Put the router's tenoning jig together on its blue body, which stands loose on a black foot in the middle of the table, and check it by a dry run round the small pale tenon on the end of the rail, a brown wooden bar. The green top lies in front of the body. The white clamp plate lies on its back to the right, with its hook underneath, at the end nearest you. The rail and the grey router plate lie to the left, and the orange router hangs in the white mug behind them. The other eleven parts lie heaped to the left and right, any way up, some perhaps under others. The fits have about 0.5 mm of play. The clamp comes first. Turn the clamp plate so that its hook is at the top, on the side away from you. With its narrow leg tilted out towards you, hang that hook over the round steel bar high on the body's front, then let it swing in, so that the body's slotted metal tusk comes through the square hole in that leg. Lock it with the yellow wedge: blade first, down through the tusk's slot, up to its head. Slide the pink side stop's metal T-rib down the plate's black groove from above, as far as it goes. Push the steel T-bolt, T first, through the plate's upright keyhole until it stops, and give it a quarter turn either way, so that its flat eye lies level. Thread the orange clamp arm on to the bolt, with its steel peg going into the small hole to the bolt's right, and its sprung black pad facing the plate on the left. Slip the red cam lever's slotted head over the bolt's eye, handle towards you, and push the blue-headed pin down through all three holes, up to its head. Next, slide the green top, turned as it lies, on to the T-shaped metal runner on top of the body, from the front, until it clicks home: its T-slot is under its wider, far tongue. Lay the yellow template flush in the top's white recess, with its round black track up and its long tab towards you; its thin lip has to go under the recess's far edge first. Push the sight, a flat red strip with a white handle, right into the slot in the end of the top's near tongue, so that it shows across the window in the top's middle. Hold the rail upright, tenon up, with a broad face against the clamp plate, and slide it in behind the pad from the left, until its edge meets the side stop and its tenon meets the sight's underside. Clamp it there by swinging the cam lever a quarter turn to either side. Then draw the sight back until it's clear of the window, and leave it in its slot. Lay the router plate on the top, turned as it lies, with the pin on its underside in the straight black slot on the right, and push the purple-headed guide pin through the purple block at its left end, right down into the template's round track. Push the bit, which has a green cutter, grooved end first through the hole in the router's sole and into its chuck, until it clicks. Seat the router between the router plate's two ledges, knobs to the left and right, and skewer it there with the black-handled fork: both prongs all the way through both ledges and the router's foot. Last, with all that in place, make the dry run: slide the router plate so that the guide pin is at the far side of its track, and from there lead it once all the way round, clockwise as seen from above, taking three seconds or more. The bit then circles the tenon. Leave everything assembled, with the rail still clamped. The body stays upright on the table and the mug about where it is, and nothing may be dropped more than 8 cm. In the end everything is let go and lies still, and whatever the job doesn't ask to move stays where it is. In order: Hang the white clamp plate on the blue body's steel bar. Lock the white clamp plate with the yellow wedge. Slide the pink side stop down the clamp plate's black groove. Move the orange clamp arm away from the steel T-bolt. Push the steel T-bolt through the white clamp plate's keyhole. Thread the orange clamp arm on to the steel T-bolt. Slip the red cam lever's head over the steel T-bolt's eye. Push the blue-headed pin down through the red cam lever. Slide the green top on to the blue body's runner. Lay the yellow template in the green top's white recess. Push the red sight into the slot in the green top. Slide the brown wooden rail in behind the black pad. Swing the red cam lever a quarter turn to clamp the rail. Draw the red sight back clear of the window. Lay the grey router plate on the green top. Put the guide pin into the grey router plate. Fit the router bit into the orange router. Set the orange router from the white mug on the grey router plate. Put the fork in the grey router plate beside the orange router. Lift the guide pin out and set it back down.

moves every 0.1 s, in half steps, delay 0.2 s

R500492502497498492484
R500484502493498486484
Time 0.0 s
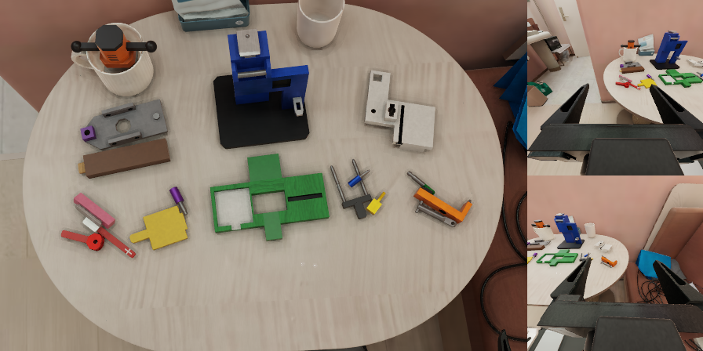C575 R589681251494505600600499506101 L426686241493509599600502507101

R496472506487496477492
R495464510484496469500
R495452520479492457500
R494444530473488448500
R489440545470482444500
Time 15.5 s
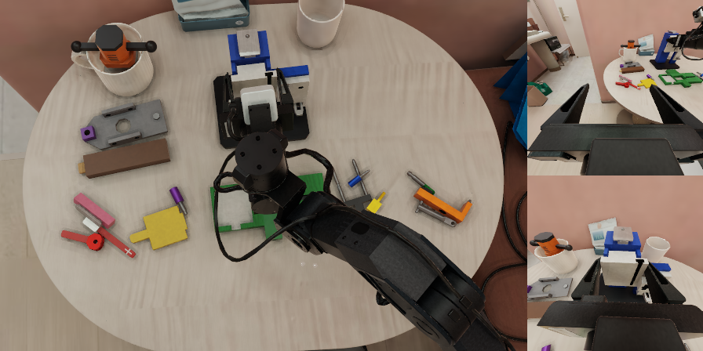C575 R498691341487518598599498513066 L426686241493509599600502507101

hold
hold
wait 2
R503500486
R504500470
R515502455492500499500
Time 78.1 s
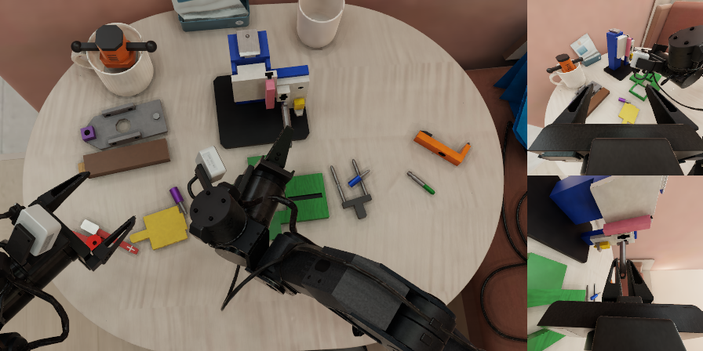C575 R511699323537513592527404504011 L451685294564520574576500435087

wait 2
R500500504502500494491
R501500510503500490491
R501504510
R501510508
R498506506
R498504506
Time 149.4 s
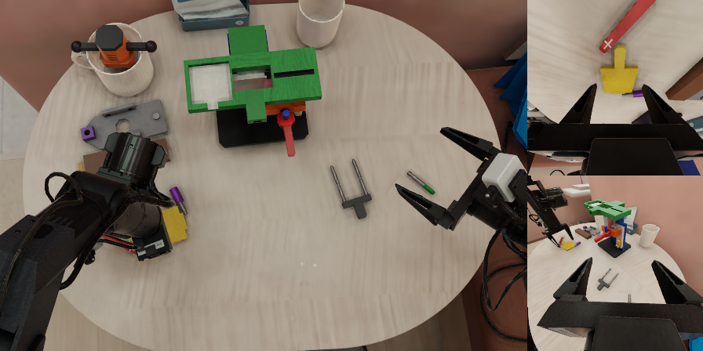C575 R556685308424520561563501578096 L462725291516598506466500594075

L502510500
L502508500
L500504500
hold
L500500500502500502460
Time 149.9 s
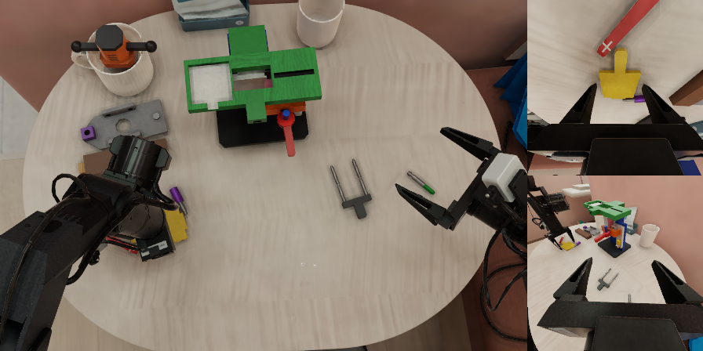C575 R556685308424520561563501578096 L462727291516599506466500594075

L500500500502500502460
L500500500500500502460
L500498500500500502460
L500500500500500500460
L500500498500500500460
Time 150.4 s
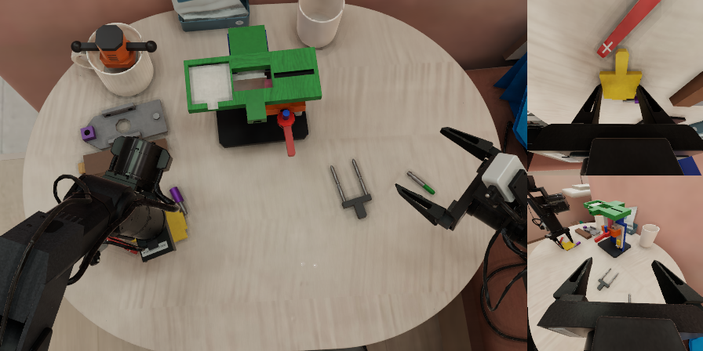C575 R556685308424520561563501578096 L462727291515599506466499594055

hold
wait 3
R494496498494502502460 L496484498
R488490495488502505460 L490468495
R481484491479500509460 L490456495506508500490
R479480491473500510467 L494448500510514501490
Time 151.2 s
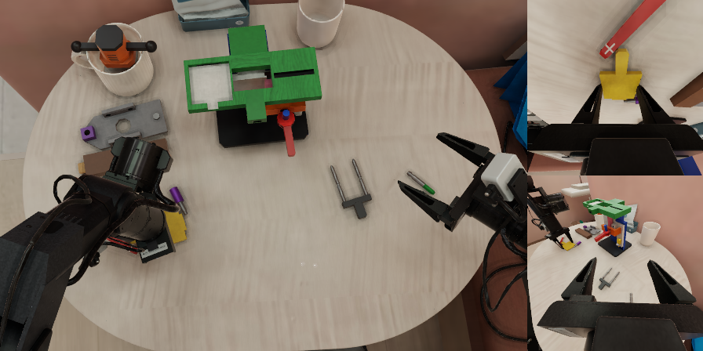C575 R555686307424522561563507577063 L461726289515599504466501594055

R469474484461502515480 L506456496518532507490
R459468479451504519493 L518462499525548510490
R452462475445504516500 L530466498529560512490
R450458473441506516500 L532468498531564514490
R448456471439508514500 L534468498533566516490
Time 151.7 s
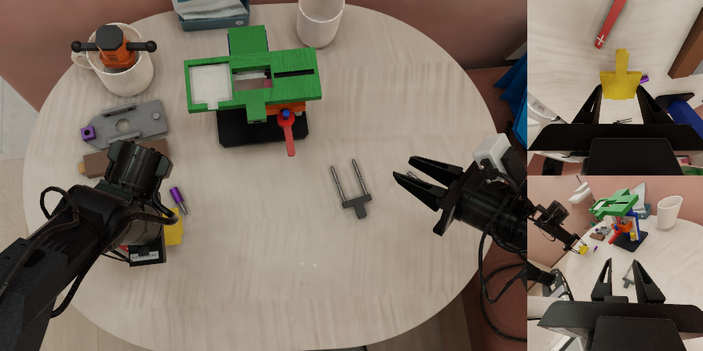C575 R547682303422536551562547563031 L463716289511598517500483599055

R448458471437510512500 L534466496533564518490
R446460472435512508500 L534466496533564520490
R444462472436512504500 L536466498533564520490
R442460470436514500500 L536466498535562522490
R442464472434518494500 L536464496534560524490
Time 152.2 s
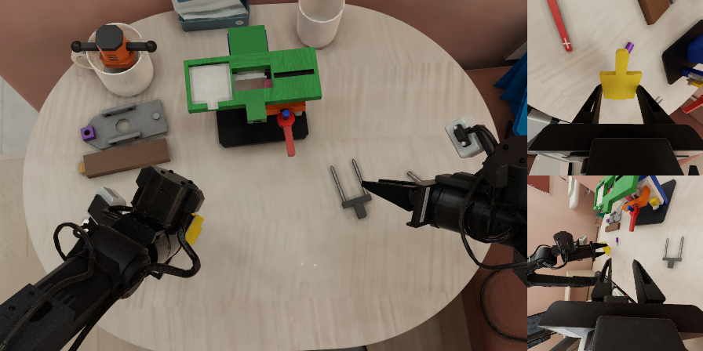C575 R534674295422554533560578515031 L472708289510592537559464572055

R444464472439518490500 L536464496534560526490
R444466472443518488500 L538464496534560528490
R451472477453518489500 L538464496536556530490
R457478483463514490500 L538464496538556531490
R469490490477510490500 L538462496538554533490
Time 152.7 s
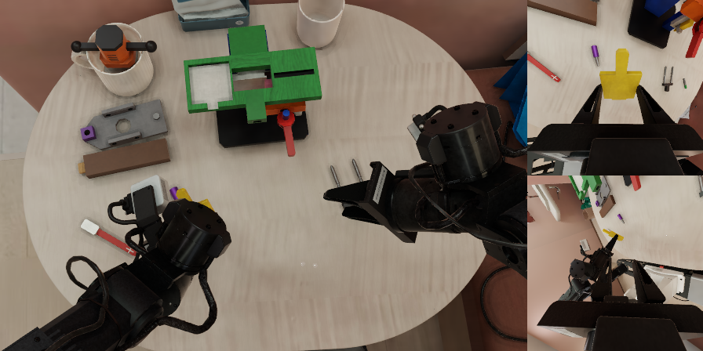C575 R522666287431572511563567460031 L481700288513580558594472518055

R474498494486506493500 L538462494538552535490
R482508497492502495500 L540462495538550537490
R484514501 L540462495540548537490
R490514501 L540460497540544537490
R492512499 L540462495540542539490
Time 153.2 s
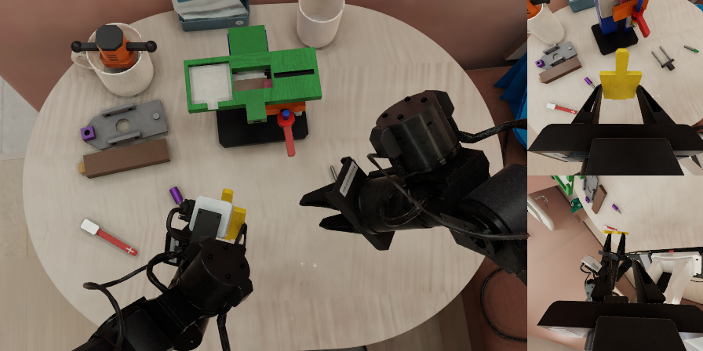C575 R516665285435576505564558449031 L490691288521563575594510466055

R496508500 L536466496538536535490
R498504500 L532472496532528530490
L524480498525520524490
L520482497519514517490
L512490499513510513490
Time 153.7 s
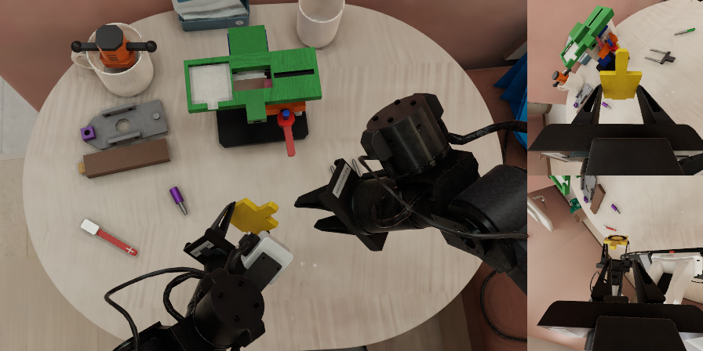C575 R515666285436576505564557449031 L498683287528546584572549450055

L510492499507508509490
L506496500506504506490
L506496500506502504490
L504496500
hold
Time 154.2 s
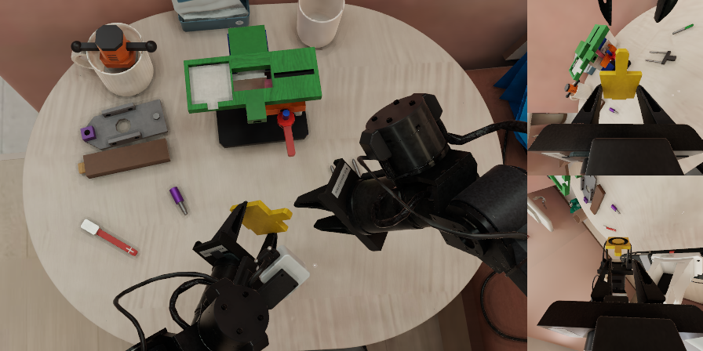C575 R515666285436576505564557449031 L500681286529542586565558450055

hold
hold
R482512503500498502500
R462526506500496504500
R464532504
R476530500
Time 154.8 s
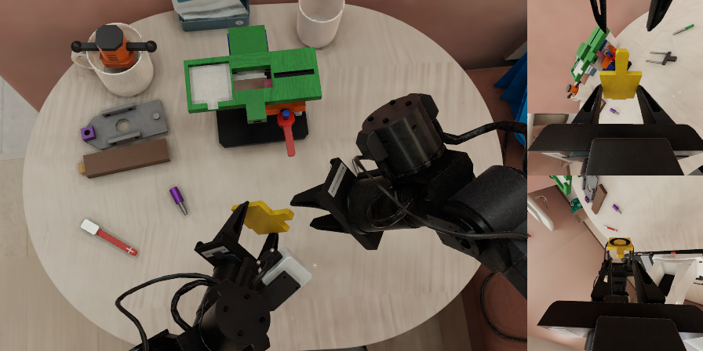C575 R512668286434575505564559450031 L501681286529541586564559451055

R488518501
R490510499
R494506500
R496506500
hold
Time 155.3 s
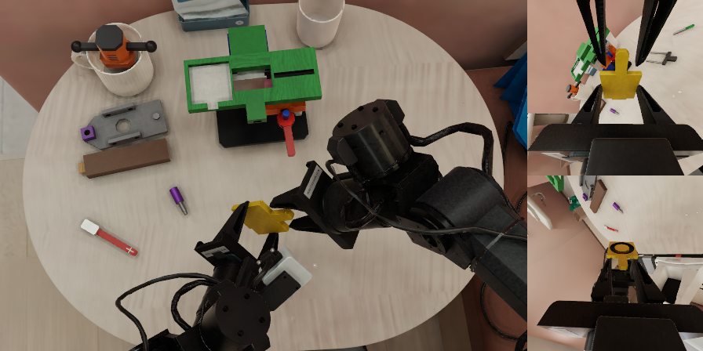C575 R508673286434575504564558450031 L501681286529541586564559451055

hold
R500500500500500500470
R500500500502500500470
R500500500500500500485
R500500500500500500488
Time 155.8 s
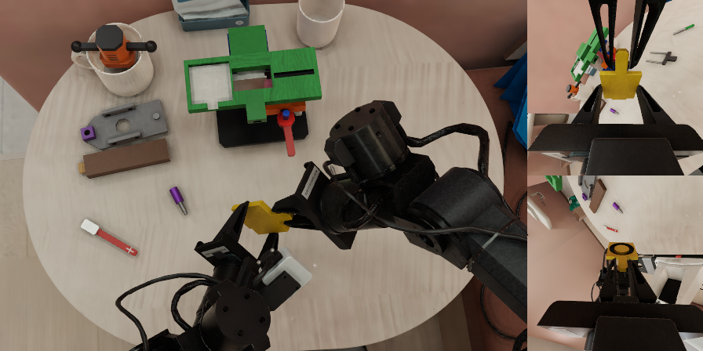C575 R508673286434575504564559450013 L501681286529541586564559451055

R500500500500500500488
R500500500500500500488
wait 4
L500500500500500500515
L500500500500500500515
L500500500500500500512
hold
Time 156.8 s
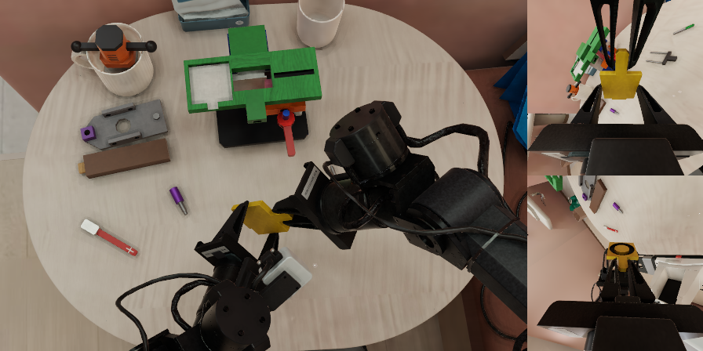C575 R508673286434575504564559450013 L501681286529541586564559451067

hold
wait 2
L497496490
L491490477
L484484465498500498500
L479480459496500496500
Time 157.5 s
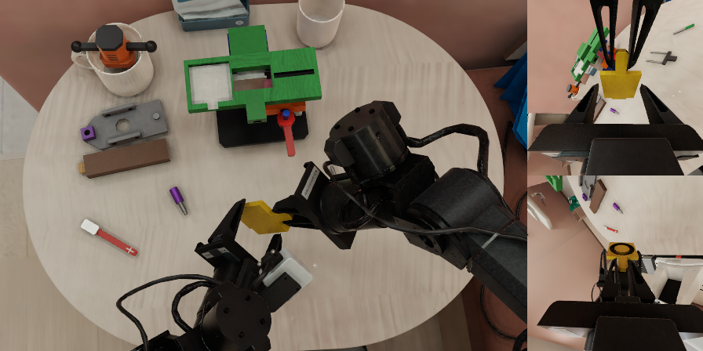C575 R508673286434575504564558450013 L500681285528541587564559451069

R496494506508498499490 L459488477491502483500
R493488510516496497490 L442498496484502471500
R489484515526494496490 L420508521482500465500
R487482519532492494490 L414512534485500461500
R480476527545488491490 L409516540489498461500
